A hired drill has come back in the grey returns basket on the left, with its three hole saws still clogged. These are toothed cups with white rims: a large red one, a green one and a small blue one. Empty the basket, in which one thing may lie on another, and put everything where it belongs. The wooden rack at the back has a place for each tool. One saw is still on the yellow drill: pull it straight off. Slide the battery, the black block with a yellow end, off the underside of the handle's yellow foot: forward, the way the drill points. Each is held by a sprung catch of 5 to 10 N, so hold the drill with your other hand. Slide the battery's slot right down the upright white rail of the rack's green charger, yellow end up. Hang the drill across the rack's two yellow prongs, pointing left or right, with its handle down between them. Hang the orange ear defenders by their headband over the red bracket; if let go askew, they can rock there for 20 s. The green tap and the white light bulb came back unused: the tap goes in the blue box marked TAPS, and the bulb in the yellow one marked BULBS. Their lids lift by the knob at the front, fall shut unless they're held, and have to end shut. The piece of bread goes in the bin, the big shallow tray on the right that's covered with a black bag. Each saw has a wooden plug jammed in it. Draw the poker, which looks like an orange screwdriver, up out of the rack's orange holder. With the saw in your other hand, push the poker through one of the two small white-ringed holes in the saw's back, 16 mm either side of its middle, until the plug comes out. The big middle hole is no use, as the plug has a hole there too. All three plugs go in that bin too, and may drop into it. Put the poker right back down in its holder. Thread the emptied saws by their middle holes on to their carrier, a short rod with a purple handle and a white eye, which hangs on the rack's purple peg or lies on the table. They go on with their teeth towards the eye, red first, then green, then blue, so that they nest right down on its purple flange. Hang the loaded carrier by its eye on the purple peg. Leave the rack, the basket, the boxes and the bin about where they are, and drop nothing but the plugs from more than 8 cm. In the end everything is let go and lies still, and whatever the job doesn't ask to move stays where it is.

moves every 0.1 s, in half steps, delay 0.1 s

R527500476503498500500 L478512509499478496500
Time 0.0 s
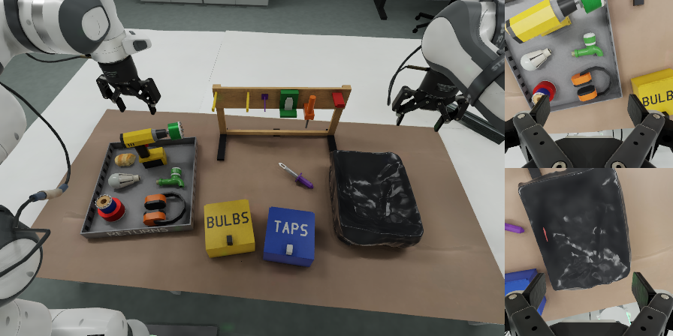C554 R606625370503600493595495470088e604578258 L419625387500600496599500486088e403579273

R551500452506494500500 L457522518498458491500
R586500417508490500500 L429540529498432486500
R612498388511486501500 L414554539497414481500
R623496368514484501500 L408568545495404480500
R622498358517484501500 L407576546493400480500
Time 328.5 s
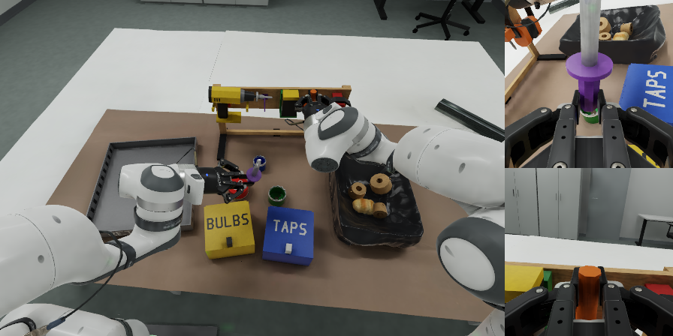C554 R551648437504510599600491497021e594591282 L497664356585544529522521405022e407578243

R502538496497492506490
R502532496498494507490
R503526494498494507490
R504522496498496507490
R504520496497496508516
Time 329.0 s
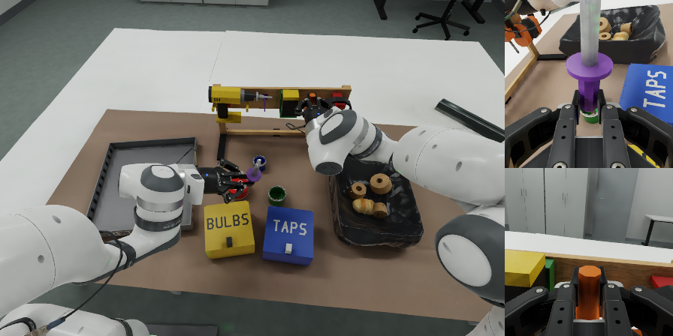C554 R551651437501510599600491500021e594591283 L497664356585544529522521405022e407578243

R504518496495498507516
R503518494497498506516
R503516497497498506511
R500514497
R500510497
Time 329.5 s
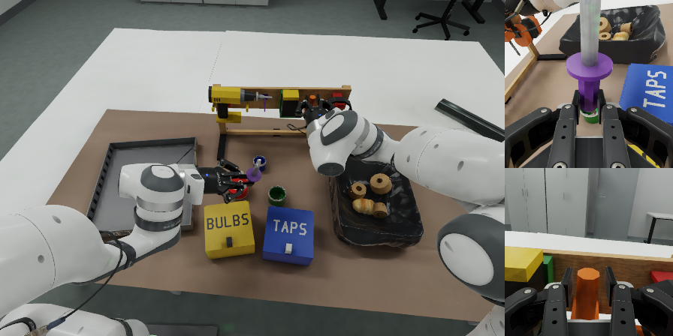C554 R552653437500511599600493501037e595591283 L497664356585544529522521405022e407578243

R499504499
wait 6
R501496475
R500492449
R503488414500500497540
R507476386499502496540
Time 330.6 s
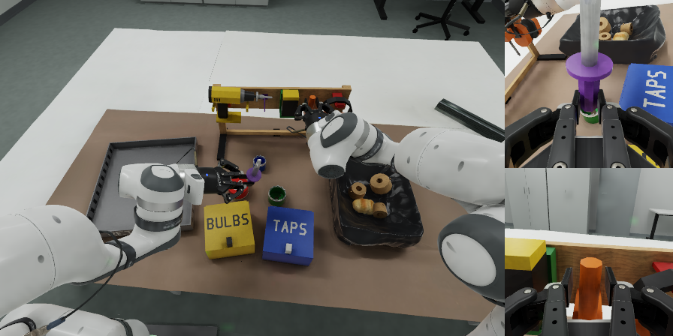C554 R550655434499513599600494502037e595589280 L497664356585544529522521405022e407578243

R522466378491506484540
R536458379483512475540
R551458401471518462528
R545466427474516465517
R548470446470514460505
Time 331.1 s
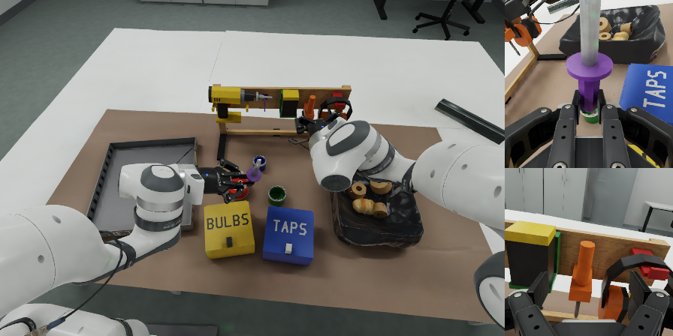C554 R553649416506524597598480499087e596582267 L497664356585544529522521405022e407578243

R543482461473512467500
R544486465465512464500
R537490469468510470500
R541486465462510464500
R537488467466508468500
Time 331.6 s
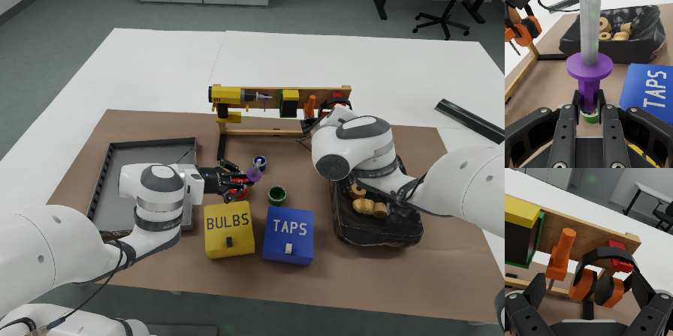C554 R559646412519540590592460499087e596580261 L497664356585544529522521405022e407578243

R537494461458506468500
R530502459457502474500
R529508452446500470500
R523508457453498475500
R515520451442492477500
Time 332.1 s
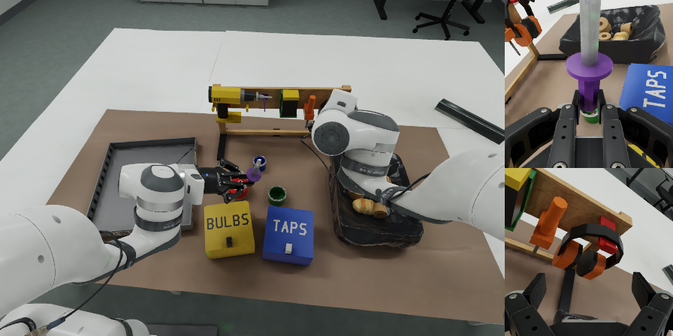C554 R565647407529559576583446511087e596579258 L497664356585544529522521405022e407578243

R505520461450492486500
R498532453431486486500
R480554445418474496500
R461574438406460504500
R425594444410444522500
